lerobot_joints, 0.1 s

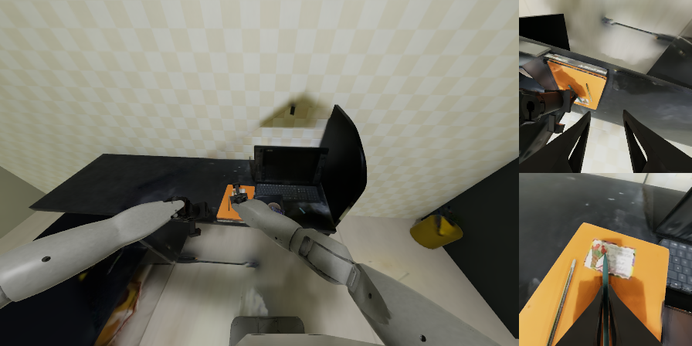R joints -41 2 66 49 -61 -23 -33, 712 190 79, 68 20 -70, 28 -96 0, 8. L joints 48 73 -77 -108 -60 -24 39, 534 333 195, 41 -13 -90, -13 97 -20, 49. Torso joints -100. Base. Camera 156 59 844, 72 0 -70, 0 -100 0
{"right_j1.pos": -41.3, "right_j2.pos": 2.4, "right_j3.pos": 65.7, "right_j4.pos": 48.7, "right_j5.pos": -60.9, "right_j6.pos": -22.8, "right_j7.pos": -33.1, "right_grip.pos": 9, "left_j1.pos": 47.8, "left_j2.pos": 72.8, "left_j3.pos": -76.6, "left_j4.pos": -107.8, "left_j5.pos": -59.7, "left_j6.pos": -23.9, "left_j7.pos": 38.7, "left_grip.pos": 55, "t1.pos": -100.0, "forward.pos": 0.0, "left.pos": 0.0, "turn_left.pos": 0.0}

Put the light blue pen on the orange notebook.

{"right_j1.pos": -41.4, "right_j2.pos": 2.4, "right_j3.pos": 65.7, "right_j4.pos": 47.7, "right_j5.pos": -60.9, "right_j6.pos": -22.3, "right_j7.pos": -32.7, "right_grip.pos": 0, "left_j1.pos": 47.8, "left_j2.pos": 72.8, "left_j3.pos": -76.6, "left_j4.pos": -107.8, "left_j5.pos": -59.7, "left_j6.pos": -23.9, "left_j7.pos": 38.7, "left_grip.pos": 56, "t1.pos": -100.0, "forward.pos": 0.0, "left.pos": 0.0, "turn_left.pos": 0.0}
